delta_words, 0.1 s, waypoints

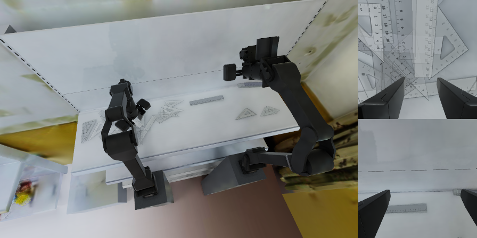R 256 475 511, -15 63 76, 98 0 18, 86. L -216 701 371, 1 100 -2, 59 1 81, 37. Camera 754, 0 87 48, 100 0 0

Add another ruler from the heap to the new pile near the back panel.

R right 0 tipaway 0 L right 4 down 22 away 4 tipaway 0 open 1
